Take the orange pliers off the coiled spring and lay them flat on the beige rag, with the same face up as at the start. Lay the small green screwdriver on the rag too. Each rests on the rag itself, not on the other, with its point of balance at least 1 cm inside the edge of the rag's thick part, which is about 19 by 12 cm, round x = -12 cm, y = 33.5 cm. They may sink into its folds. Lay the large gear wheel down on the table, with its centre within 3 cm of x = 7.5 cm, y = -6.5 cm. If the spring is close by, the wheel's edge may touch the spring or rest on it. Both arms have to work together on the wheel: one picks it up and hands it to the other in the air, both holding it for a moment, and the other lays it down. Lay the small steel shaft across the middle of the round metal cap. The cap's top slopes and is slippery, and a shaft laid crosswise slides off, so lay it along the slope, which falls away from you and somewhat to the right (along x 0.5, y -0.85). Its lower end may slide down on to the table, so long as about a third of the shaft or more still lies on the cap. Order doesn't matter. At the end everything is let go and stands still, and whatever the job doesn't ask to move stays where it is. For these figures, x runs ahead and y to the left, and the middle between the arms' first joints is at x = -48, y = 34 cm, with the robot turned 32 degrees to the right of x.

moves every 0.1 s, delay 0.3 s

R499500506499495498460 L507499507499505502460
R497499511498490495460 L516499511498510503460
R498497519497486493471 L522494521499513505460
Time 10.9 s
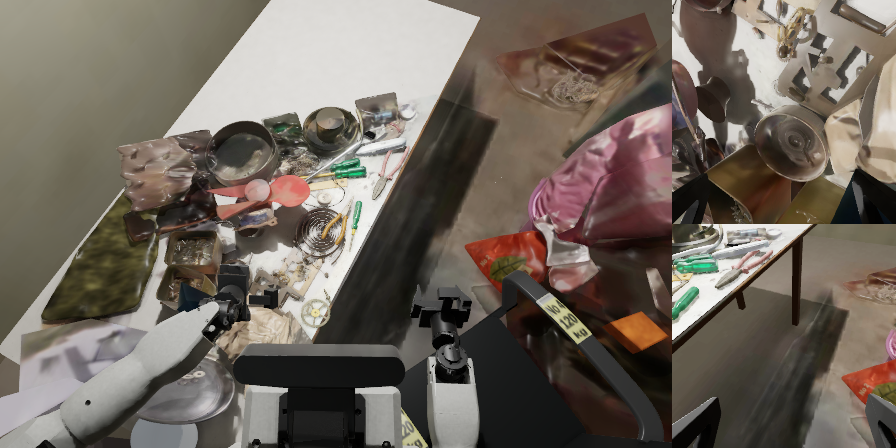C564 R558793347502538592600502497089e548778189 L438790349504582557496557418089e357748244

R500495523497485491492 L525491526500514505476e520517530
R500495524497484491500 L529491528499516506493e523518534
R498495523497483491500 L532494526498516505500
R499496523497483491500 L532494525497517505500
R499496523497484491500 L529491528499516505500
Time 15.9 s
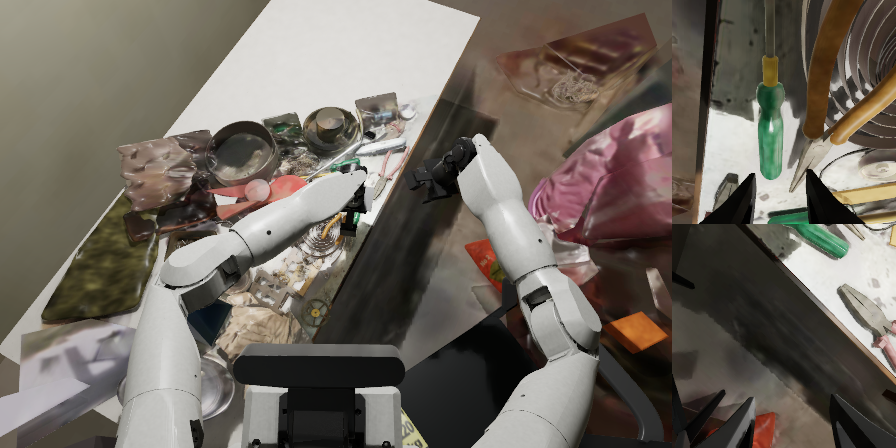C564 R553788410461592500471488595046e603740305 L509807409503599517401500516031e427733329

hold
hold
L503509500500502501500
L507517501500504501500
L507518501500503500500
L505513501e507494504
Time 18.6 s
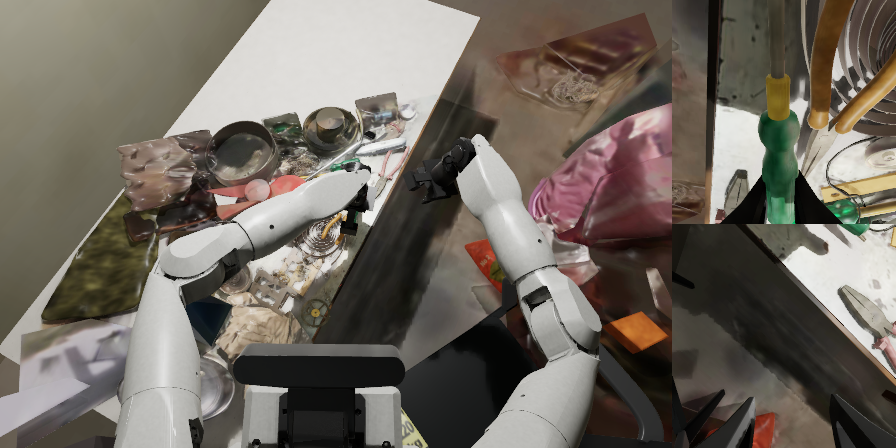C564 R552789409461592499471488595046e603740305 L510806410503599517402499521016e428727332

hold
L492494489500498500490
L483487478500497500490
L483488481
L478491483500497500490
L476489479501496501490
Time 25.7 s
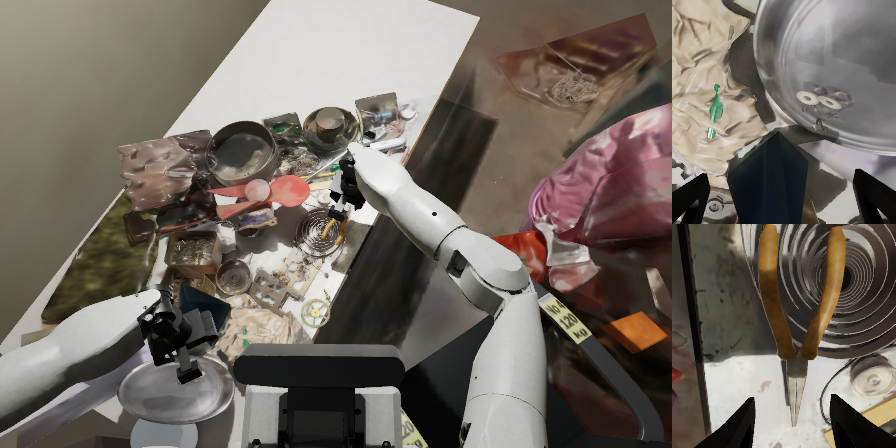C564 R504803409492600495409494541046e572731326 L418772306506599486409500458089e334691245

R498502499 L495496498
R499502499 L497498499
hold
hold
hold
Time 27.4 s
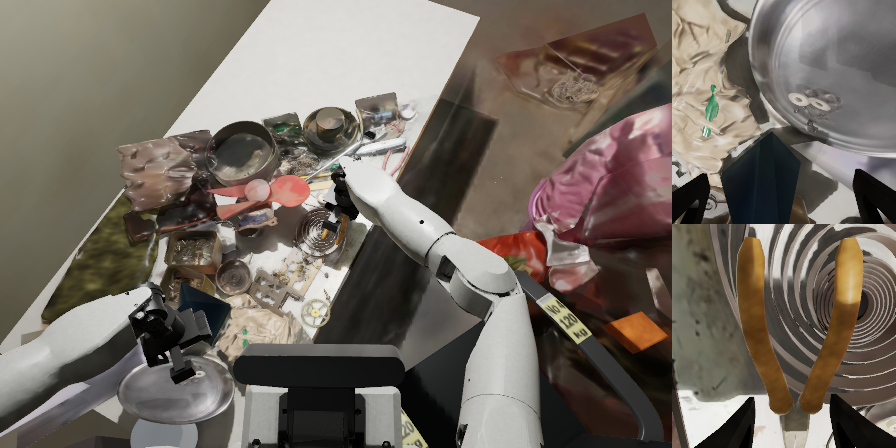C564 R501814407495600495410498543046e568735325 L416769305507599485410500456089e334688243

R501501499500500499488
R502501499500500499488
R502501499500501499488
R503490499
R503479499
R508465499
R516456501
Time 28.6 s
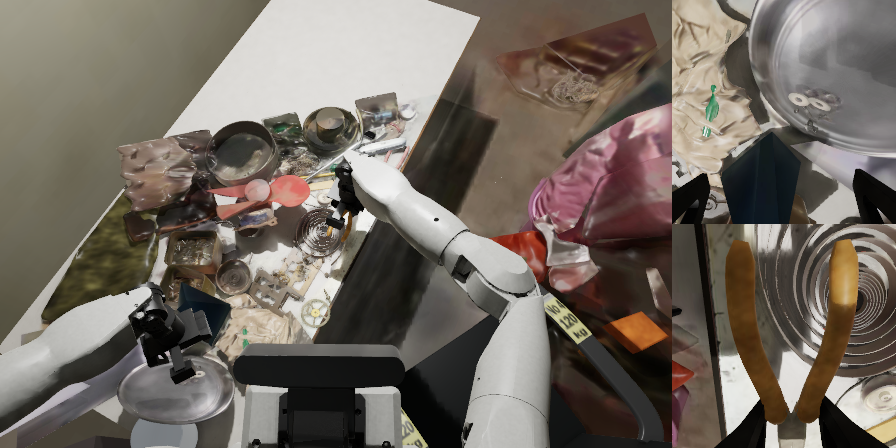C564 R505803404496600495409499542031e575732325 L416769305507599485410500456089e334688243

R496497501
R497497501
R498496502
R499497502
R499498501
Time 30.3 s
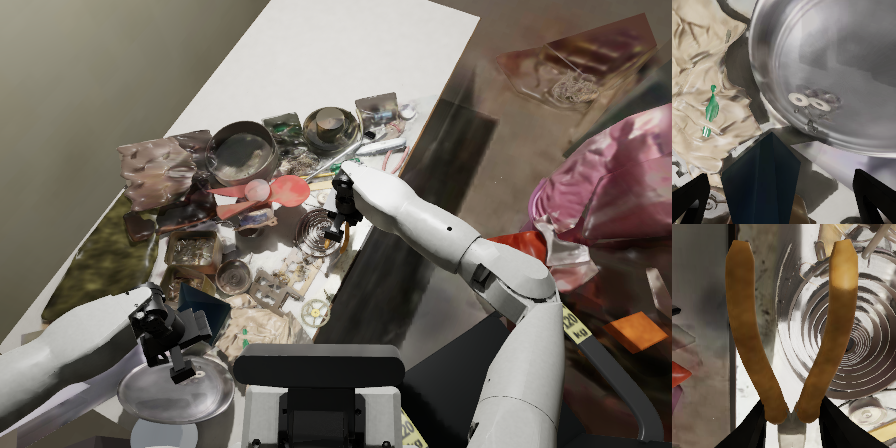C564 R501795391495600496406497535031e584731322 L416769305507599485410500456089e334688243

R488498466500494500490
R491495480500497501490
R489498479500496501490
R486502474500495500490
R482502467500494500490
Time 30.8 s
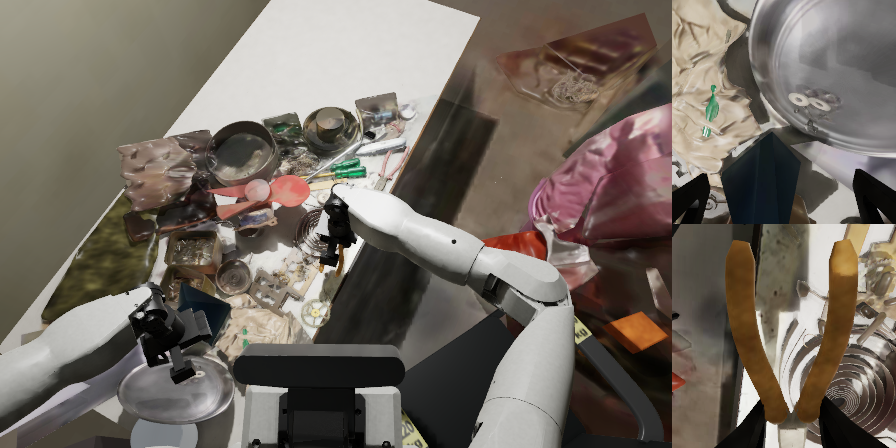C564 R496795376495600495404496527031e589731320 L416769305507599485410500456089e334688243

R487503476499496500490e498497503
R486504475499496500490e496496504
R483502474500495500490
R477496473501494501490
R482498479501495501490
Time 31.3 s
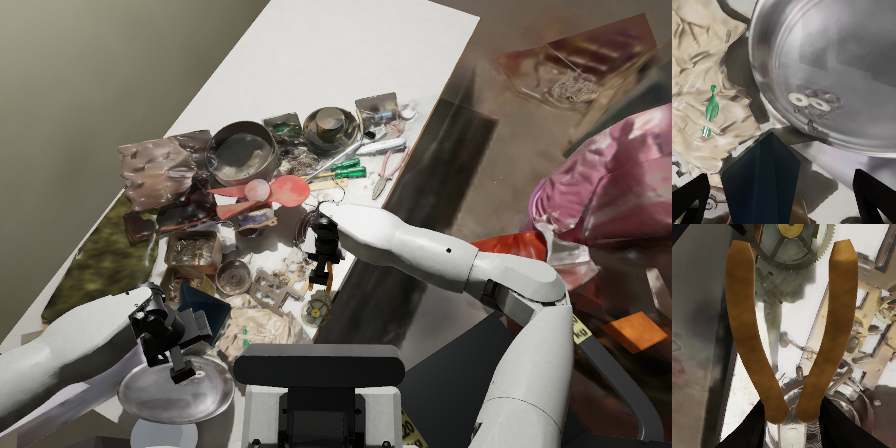C564 R489795364494600493402496520031e589731320 L416769305507599485410500456089e334688243

R484502477500496500490
R484503473500495500490
R481503469500494500490e489502503
R483502475500495500490e490500504
R483502476500496500490
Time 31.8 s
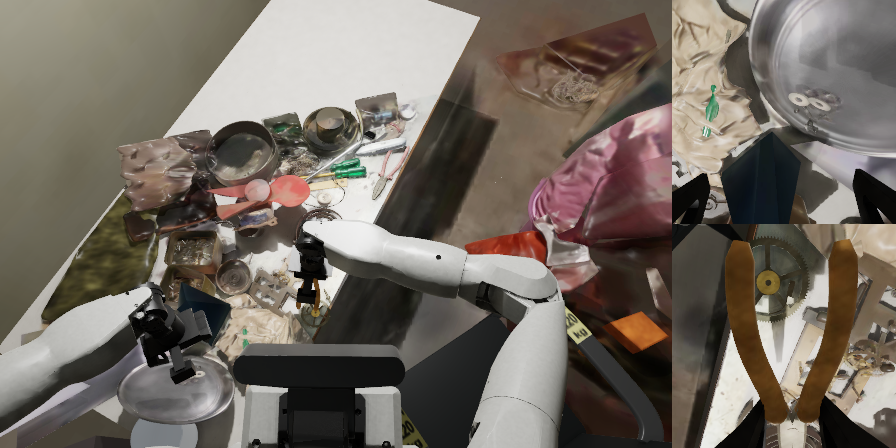C564 R480794354494600494401495512031e585732321 L416769305507599485410500456089e334688243

R481499476500495501490
R478499471500494501490
R483501476500495500490
R484503475500495500490
R483505473500495500490
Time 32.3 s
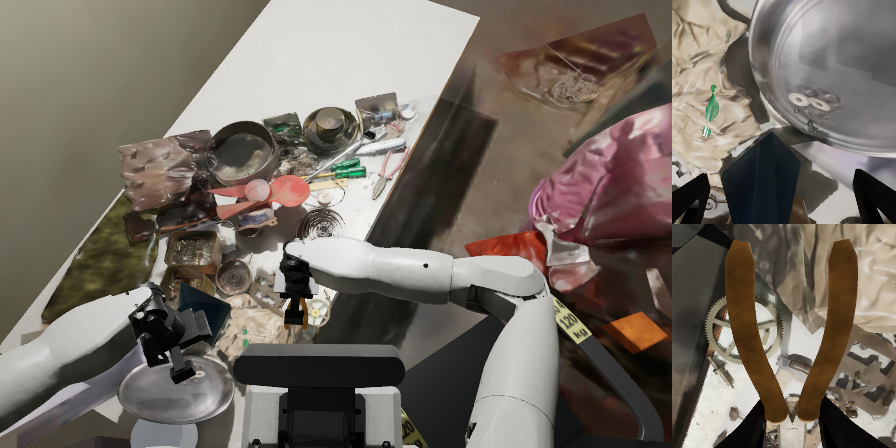C564 R473795343494600494400494505031e581733322 L416769305507599485410500456089e334688243

R480505468500495500490
R484504474499496501490
R485510476499496501490
R485517477500496500490
R483521473500496500490
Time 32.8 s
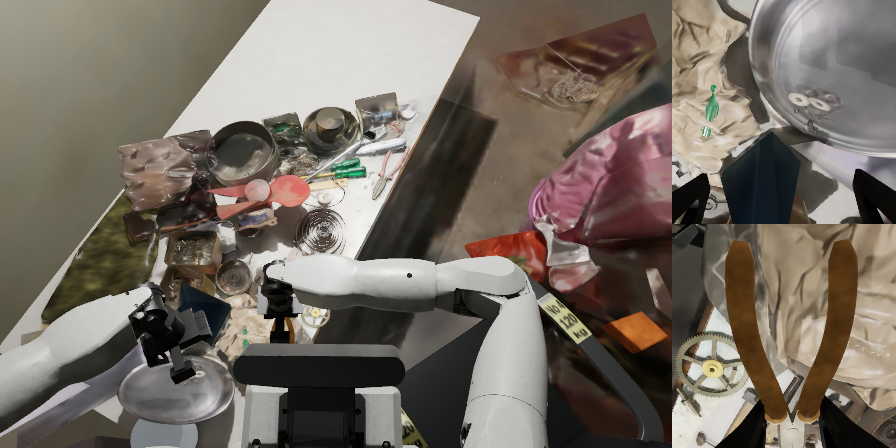C564 R462795330494600494400493496031e574736323 L416769305507599485410500456089e334688243

R484526476499497501490e485526485
R490532482e491530480
R498532490
R502527494
R501513499500500499515
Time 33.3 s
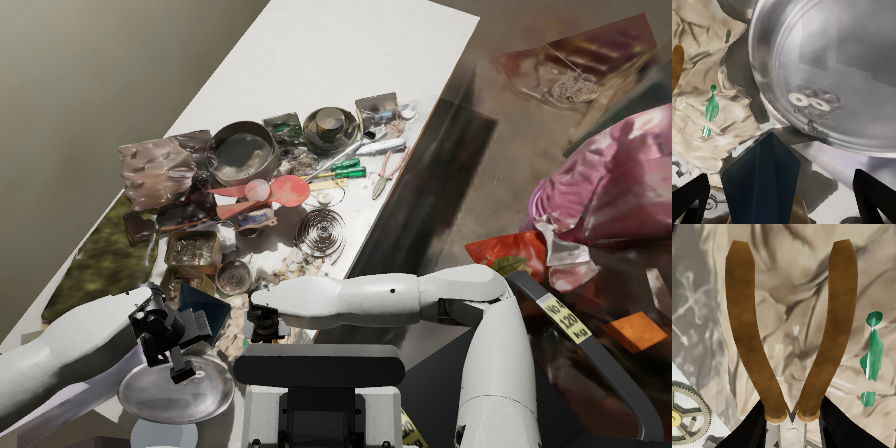C564 R454803320493600494401492491031e567742320 L416769305507599485410500456089e334688243

R500503502500500500515e500507494
R500501501501500500512e500506495
R502503500
R503506496
R503505497
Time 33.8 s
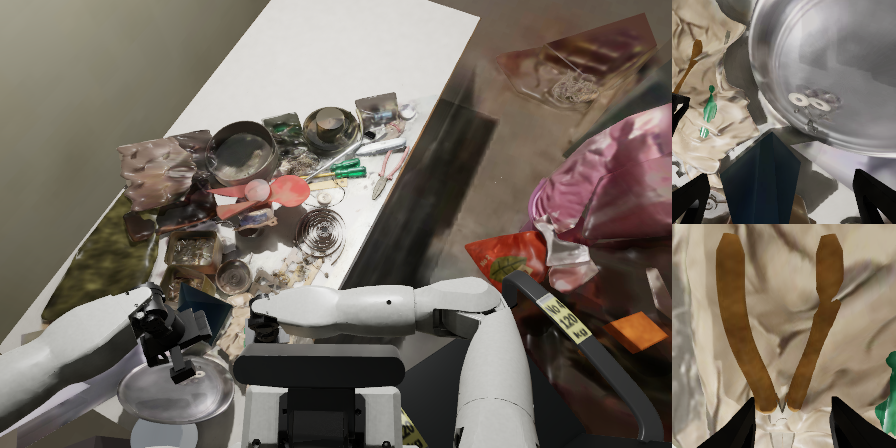C564 R454810318493600494401492491044e566748316 L416769305507599485410500456089e334688243

R501502499
R502488501
R503475503
R507460511
R510452520
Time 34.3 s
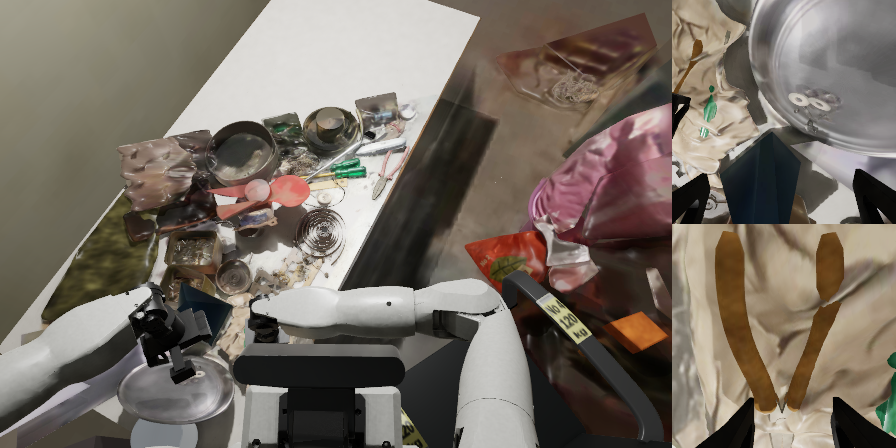C564 R454811318493600494401493491045e566748316 L416769305507599485410500456089e334688243

R509468518
R505489509
R502502499
R502505496
hold
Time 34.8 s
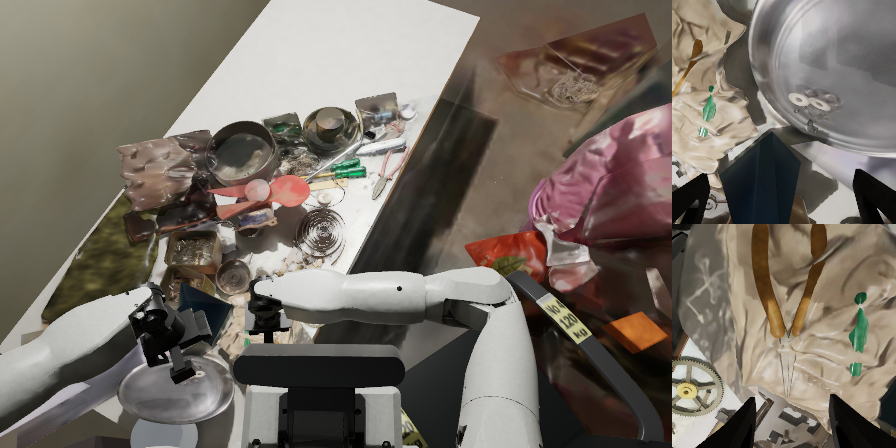C564 R457794323492600495401492491045e569742319 L416769305507599485410500456089e334688243

hold
hold
R506497504501501506540
R512495507502501511540
R523493510503502515532
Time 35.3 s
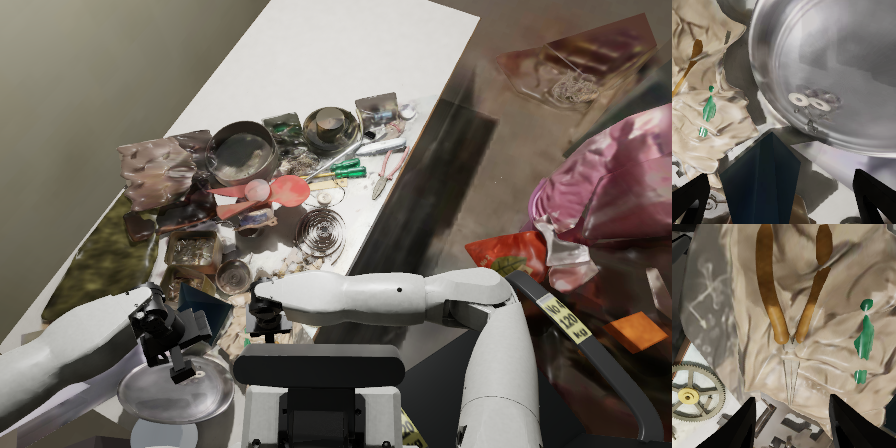C564 R457795322493600494401493491045e571743319 L416769305507599485410500456089e334688243

R528495511503503516512
R529495510503504518500
R529494510503504518500
R528494509503503517500
R521497505502502511500
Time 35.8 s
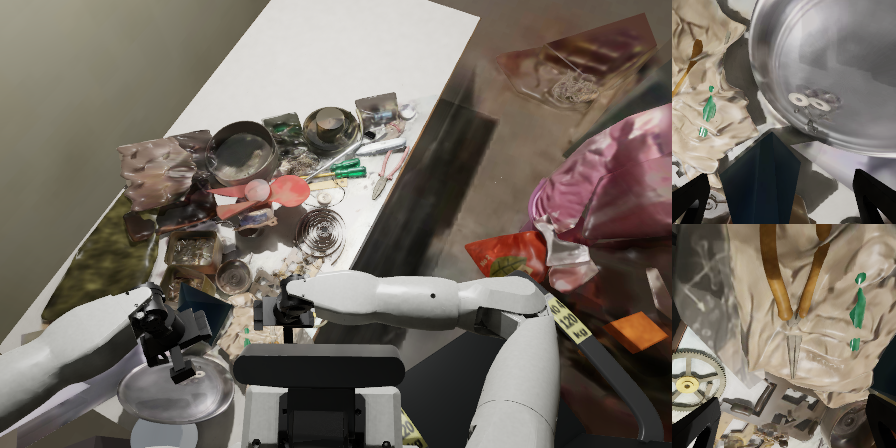C564 R463791326470595499405470492090e586742313 L416769305507599485410500456089e334688243

R522497506502502511500
R519492507503502516500
R525492508503503518500
R531498509503504515500 L512506506501503500500
R528498508503503515500 L525512512501505500500
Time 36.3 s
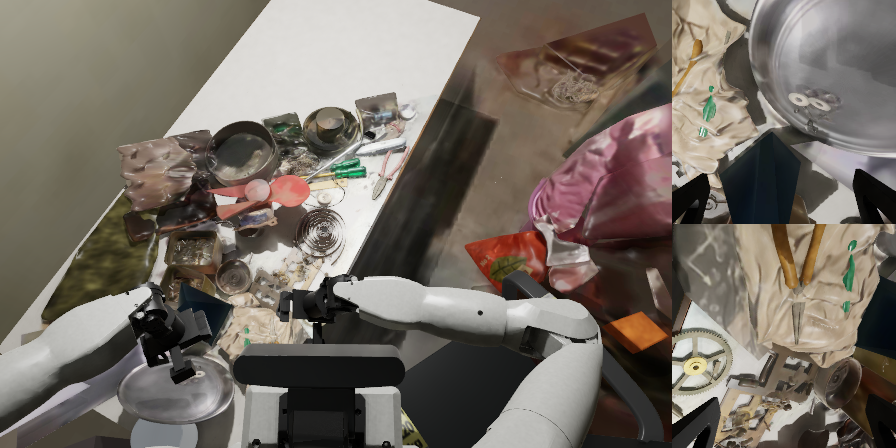C564 R471787330445583507417445493090e607741300 L416769305507599485410500456089e334689244

R519498503502501510500 L526512511501505500500
R516498503501501508500 L528512512502506499500
R512495504502501510500 L527515513502507500500
R514494506502502511500 L532517515502507501500
R514501503501502506500 L527512509501505500500
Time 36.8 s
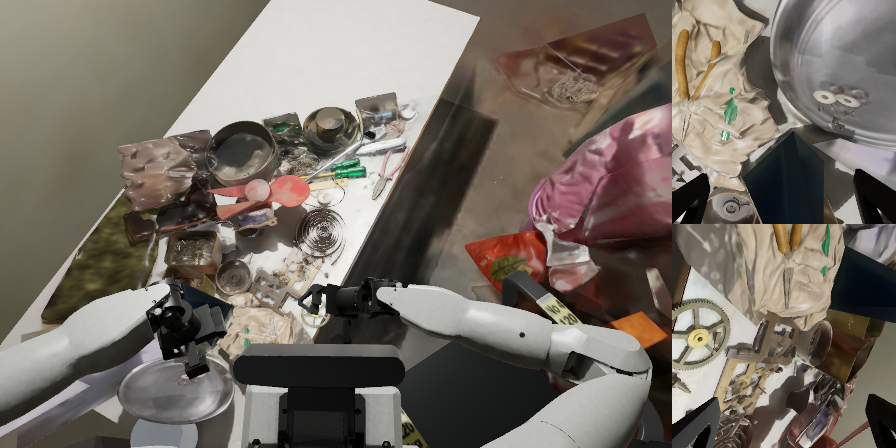C564 R483784334426566514433426493090e623738285 L424772308506599486407501462089e336695252

R514501503501502507500 L526512509501505499500
R513497505502501510500 L526515513501506500500
R515496506502502511500 L532518516502507501500
R515501505501502506500e508500485 L528512510501505499500
R513500504501502507500e507501485 L526511509501505499500
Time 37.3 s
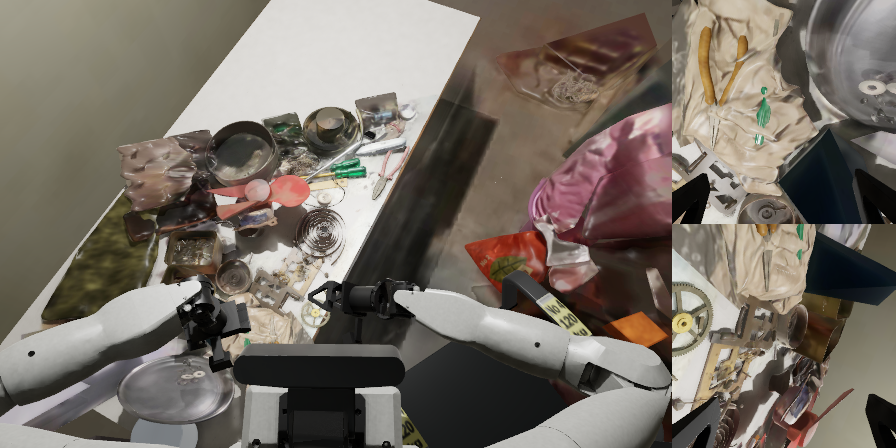C564 R487780336416551518447416490090e629736278 L435778314504599489404501471089e341706266

R512497503501501510500 L526514512502506500500
R515498504501501511500 L532518515502507501500
R514501504501501506500 L528512509501506500500
R513500505501502506500 L526512510501506500500
R512496505502502510500 L527514513502506500500
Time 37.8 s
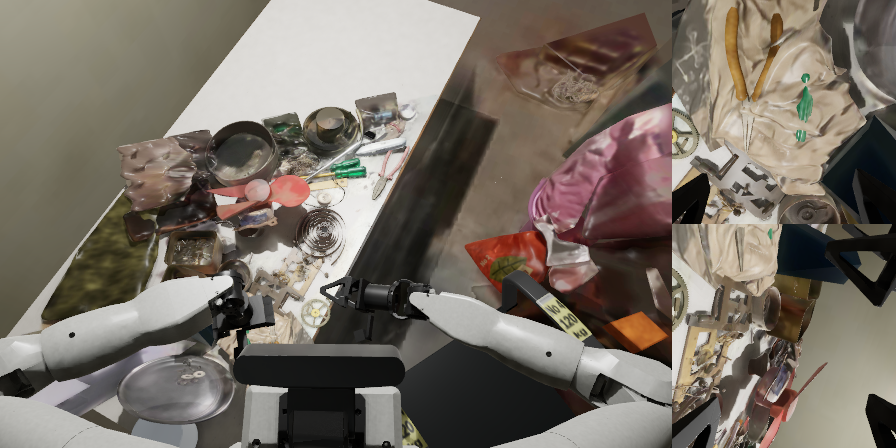C564 R493777339408534522463408488090e633735272 L447784321502600492402501481089e349716279

R514495506502502512500 L532517516502507500500
R513502505501502506500 L527511509501505500500
R513500505501502506500 L526511509502505500500
R513494505502502510500 L527514513502506500500e523509524
R515494507503502512500 L532517515502507500500e528510528
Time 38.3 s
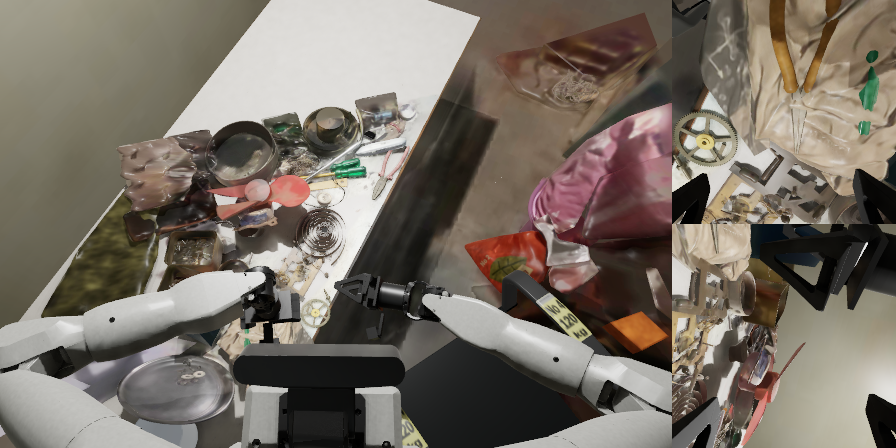C564 R499775342405518524478404486090e635734267 L461791326501600495400501491089e359726290

R512502505502502506500 L527508512502506500500
R511501504501501507500 L525510513503505500500
R512495505502501510500 L523519512502505500500
R513496506502502509500 L522523511501505500500
R510500504501502507500 L522518505500505500500
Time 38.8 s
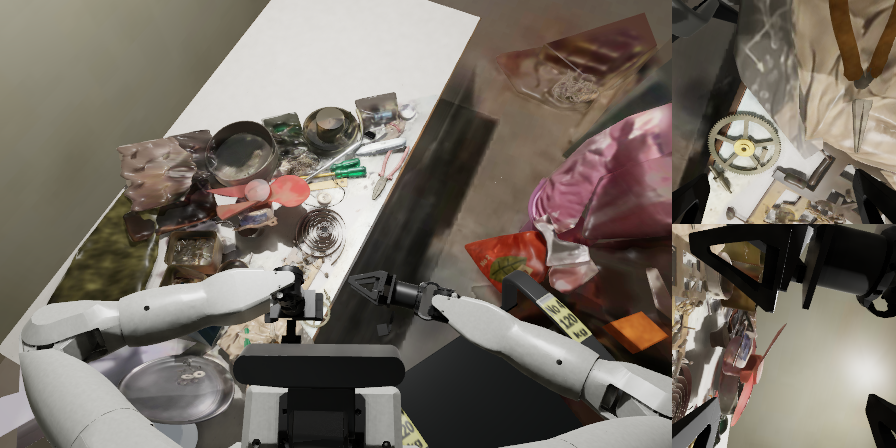C564 R505773344404502527492402482090e636734264 L473797331500600498400500500089e370731300

R507499502501501506500 L514517502
R506498503501501505500 L507516501
R505498503501501504500 L502516499
R504498502501501504500 L501514499
R502499501500500503500e497507496 L501511499
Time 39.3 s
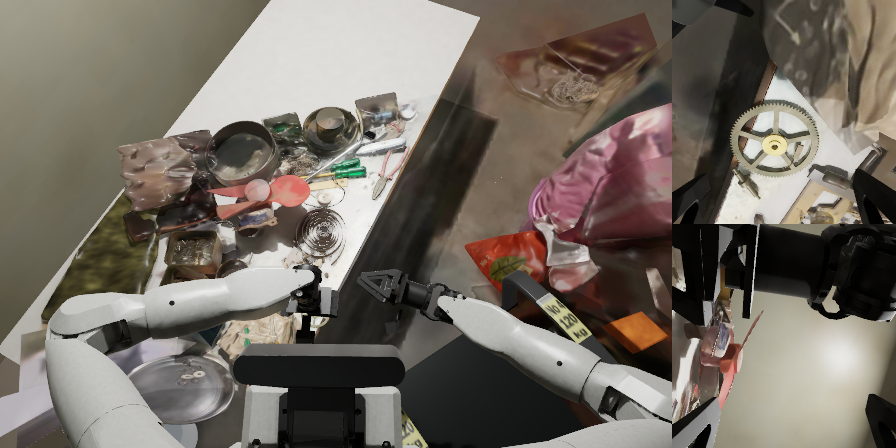C564 R510771346405488529506402479090e636735263 L481805336500600500400500507089e378735304

R501500501500500503500e497507496 L502510499
R501501499 L503509499
R500503498500500502500 L503509499
R501499500500500503500 L503509499
L502506499
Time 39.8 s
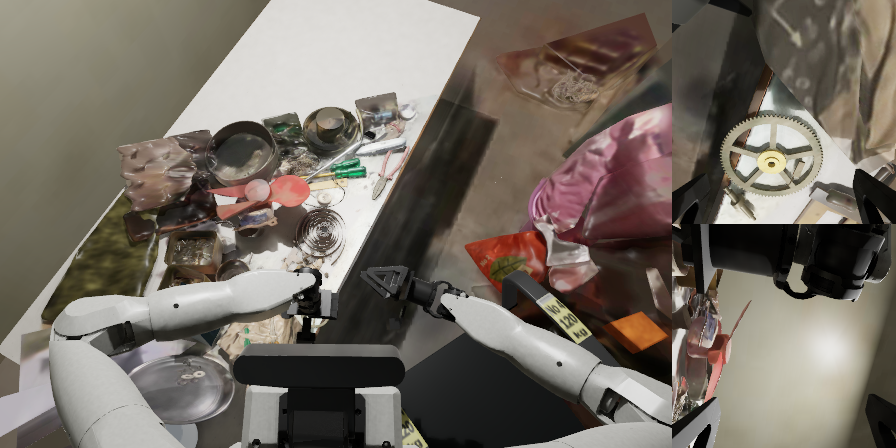C564 R513769348406483530510403477090e635737262 L480811336499600500400499506089e379737304

L502504499
L502502499
L502501499
L502501499
L502502499
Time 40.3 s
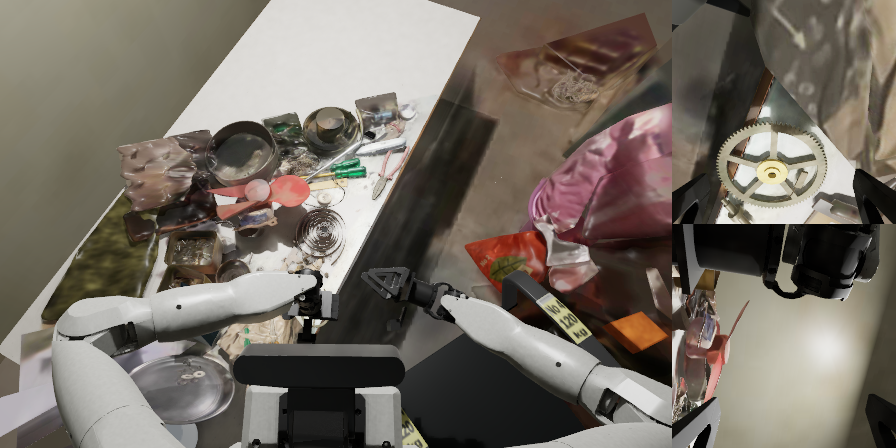C564 R513769348407481530513404477090e635737261 L480813336499600500400499506089e379738303

L502501499
L501501499
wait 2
L501501500500505500500
L501501501500510500500
L501501503500515500500
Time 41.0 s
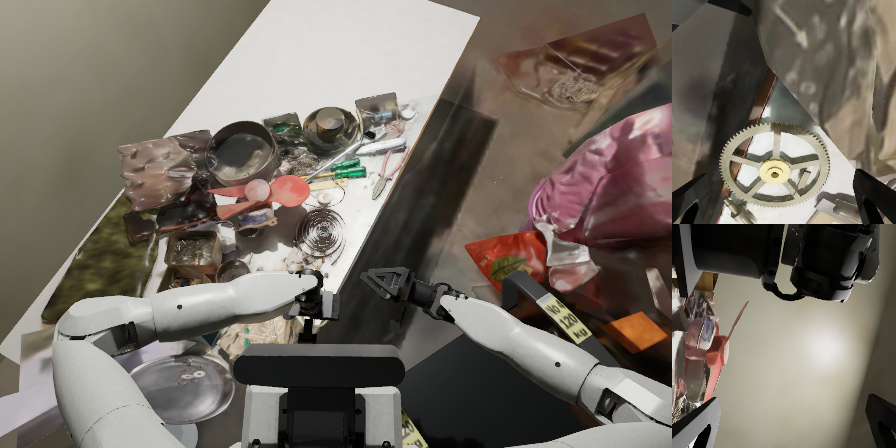C564 R513769348407480530513404477090e635737261 L481813336499600500400499507089e380738304

L501500504501517500500
L500499505501515500500e501502499
L500499505501513500500e501503499
L499500503500507500500
hold
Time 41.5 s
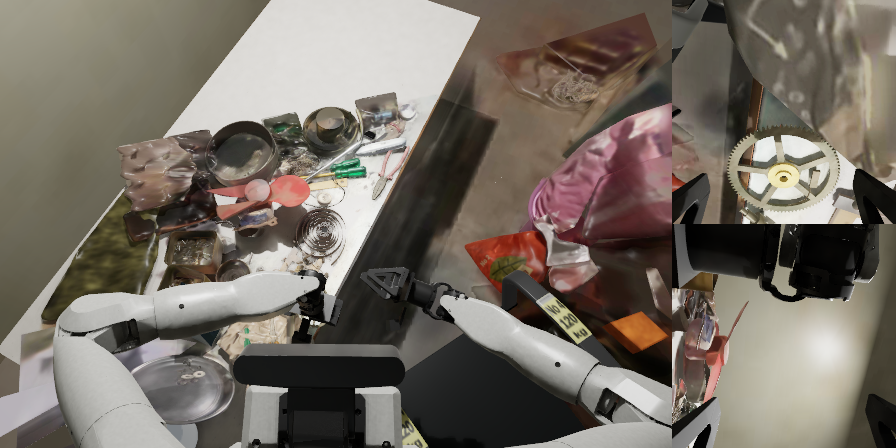C564 R513769348407480530513404477090e635737261 L482814336500600500404500526089e380737305

L500497503
L500498502
L500497503
L500498502
L500498501
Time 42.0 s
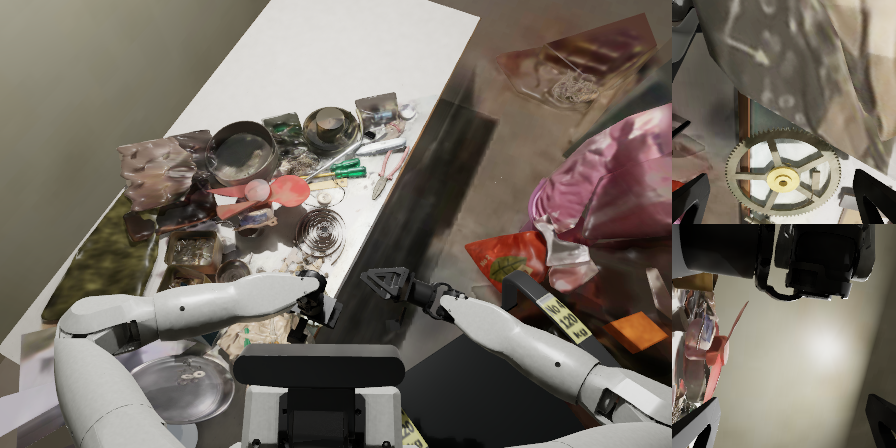C564 R513769348407480530513404477090e635737261 L481815336499600500407500538089e380738304

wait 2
L500505500
L500509501
L500511500
L500511500
L500511498
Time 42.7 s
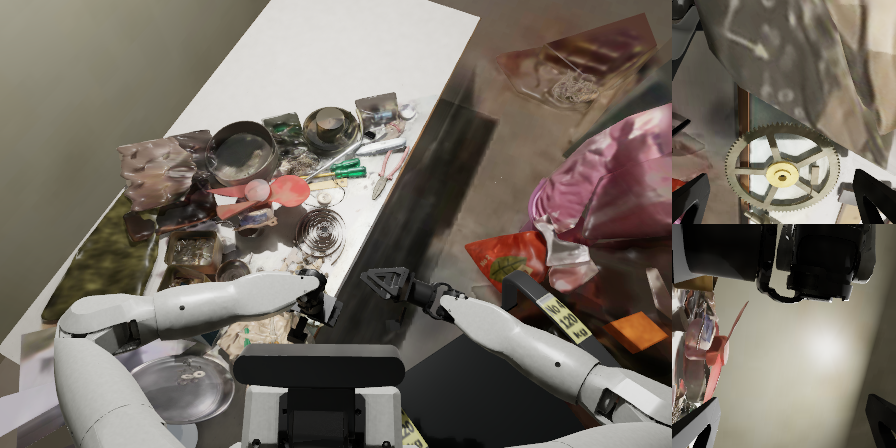C564 R513769348407480530513404477090e635737261 L482814337500600500407500537089e380738304

L500511498
L500507498500500500479
L500503498500500500479
L502503497499500499489
L502503496499500499493
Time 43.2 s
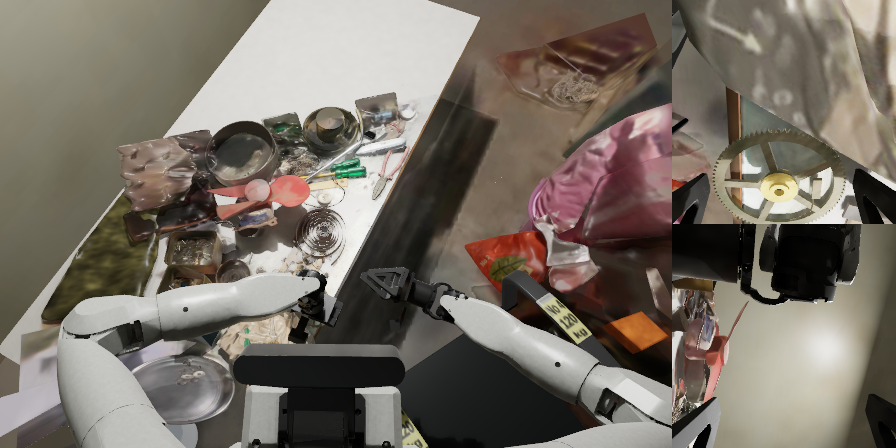C564 R513769348407480530513404477090e635737261 L481818338500600501407499537085e381739304

L502503497499500499493
L502503497499500499493
L502492497
L502482497
L501467502
L499457510
L498469514503500501490
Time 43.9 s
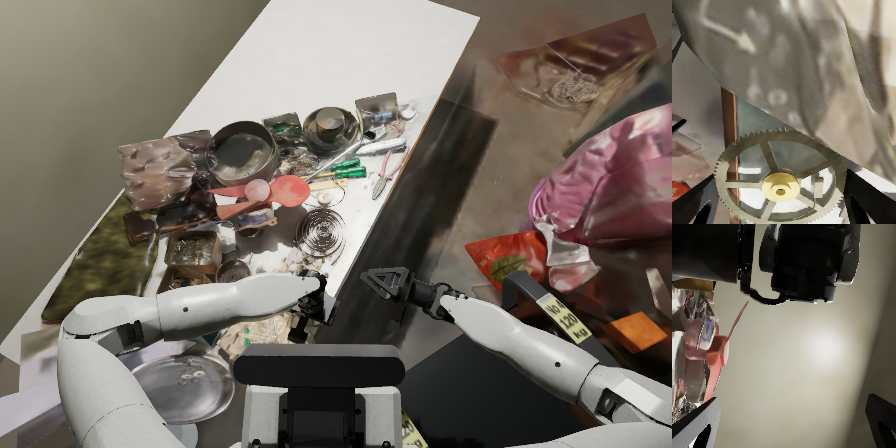C564 R513769348407480530513404477090e635737261 L482818337500600499407500537076e381739304

L497486509
L496499502501500502504
L496502499
L497499501501500501490
L497498502
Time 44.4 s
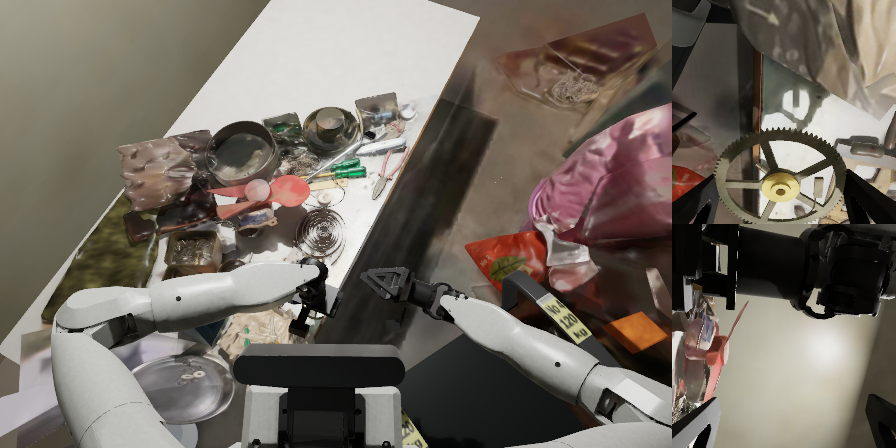C564 R513769348407480530513404477090e635737261 L483805339501600500407501538076e380734307

L498499502500500500504
L498500501
L499500501500500501490
hold
L500500500500500500504
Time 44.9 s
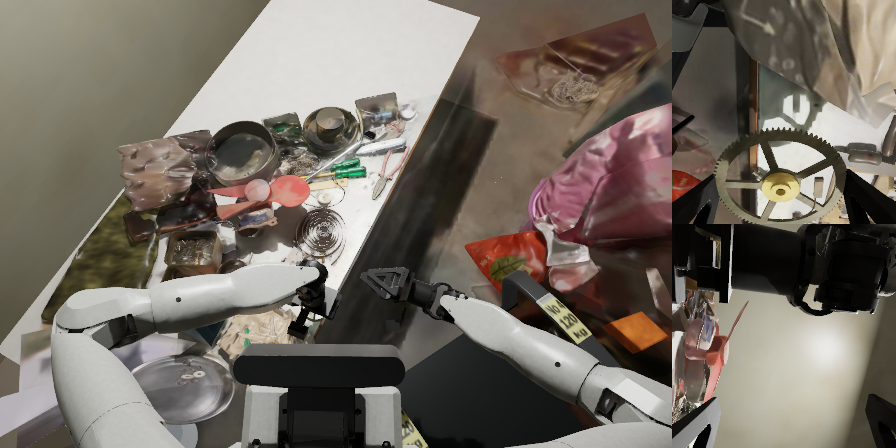C564 R513769348407480530513404477090e635737261 L483806338500600500407500538076e380735307

hold
L500500499500500500490
L501496501496496498490
L501491503493493495504
L501487507490489493500
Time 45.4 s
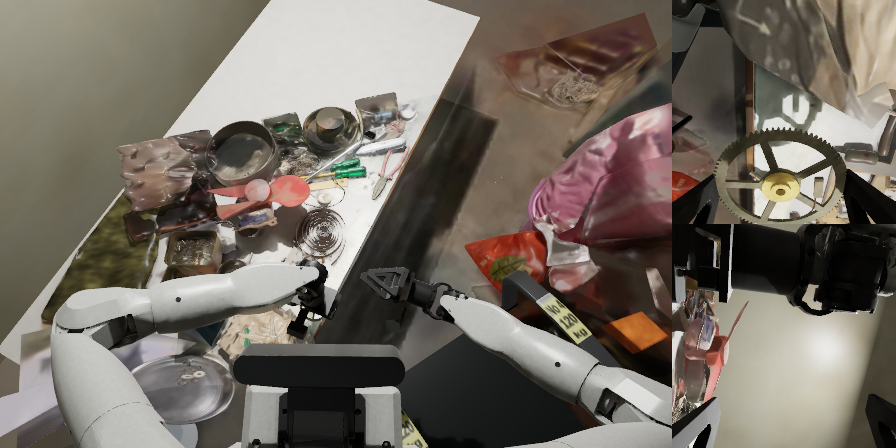C564 R513769348407480530513404477090e635737261 L482806339499600500407499538076e380734307

L498486510489487493490
L498486509488487493490
L499486508488487493504
L500486508487487493500
L500485509487486493490
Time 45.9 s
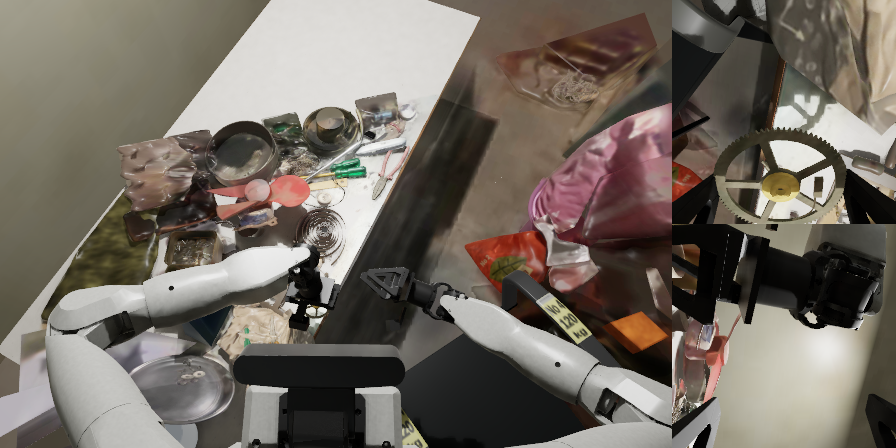C564 R513769348407480530513404477090e635737261 L484801339511598484404514523076e379733307

Re498505495 L500485509488486493490
Re498505495 L499485509488487492504
R500503498 L499486508488487492500
R499504498 L499486508488486493490
R501498502 L499486508487486493490
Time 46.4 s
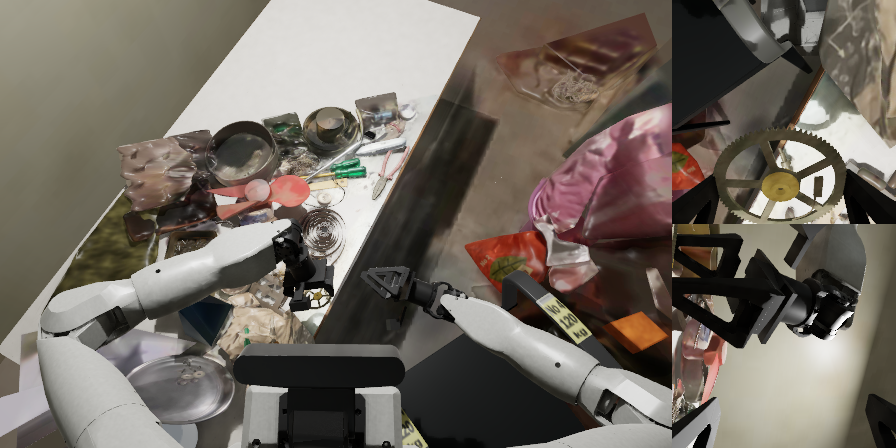C564 R513768348407479530514404477090e635738261 L485793342529589466404529495076e376731306

R501497503 L500487507487487492504
L500488507487487493500
L500487507487487493490
L500486507487487492490
L499486507487486492504
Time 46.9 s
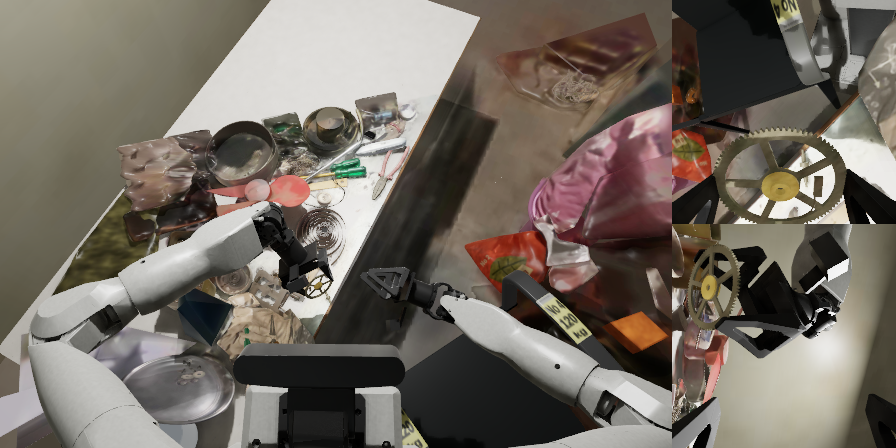C564 R513769348407480530514404477090e634738260 L486785345549575456413537467076e373730304

Re498505495 L499487507487486493500
Re498505495 L499488507487487493490
R500501498 L500487507487487493490
R499503497 L500487507487487493504
R501499501 L499487507487487492500
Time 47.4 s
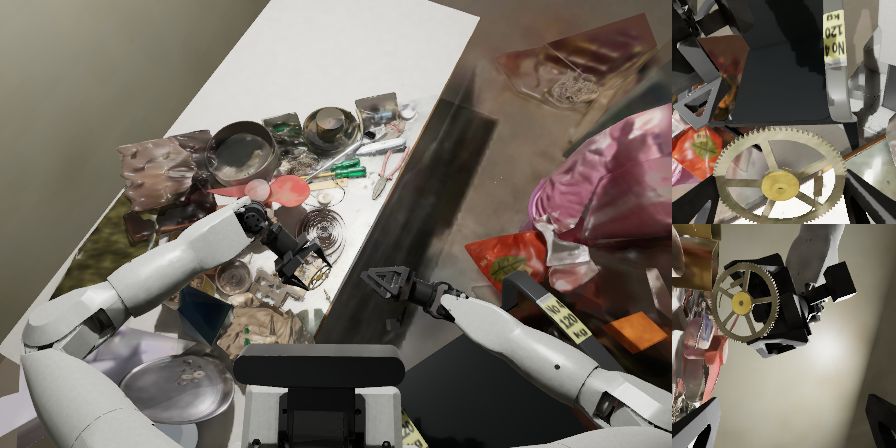C564 R513769348407480530513404477090e634739260 L487778348567558454428537442076e371730301

R501497503 L499487507486487492490
R500498501 L499488506486487493490
L499488506487487493504
R488499502 L499490505489489494500
R480496506 L499492503491492495490
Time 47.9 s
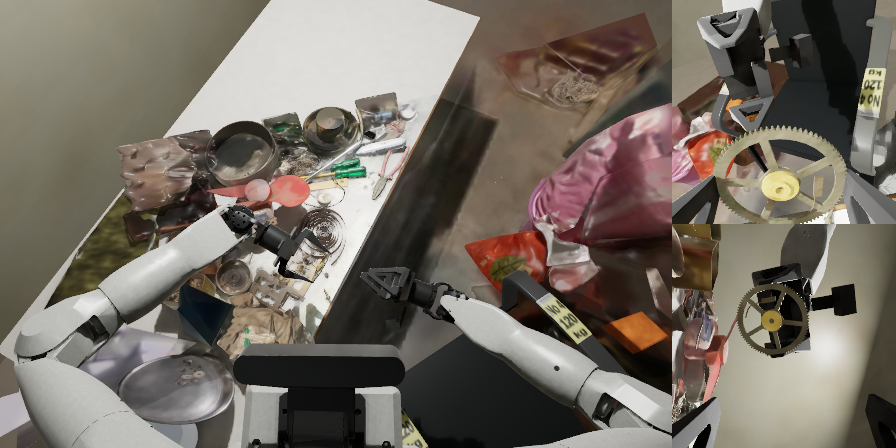C564 R513769348407480530513404477090e634740259 L488769352585535460450528418076e368732297

R476493507 L500494502494494497490e497506491
R480493506e488514505 L500496501497496498504e499505493
R485493506e490511503
R489495504 L500502498499500500490
R490500500
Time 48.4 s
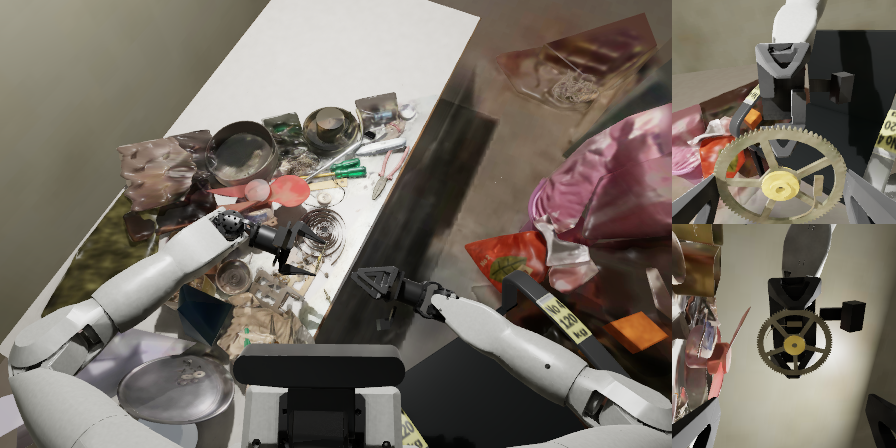C564 R506770349406481530513403478090e631743261 L488764355593522470466518408076e365733293

R491500501 L500500499500500500504
R492498503
R492497503 L500500499500500500490
R492497502
R495498502 L500500500500500500504
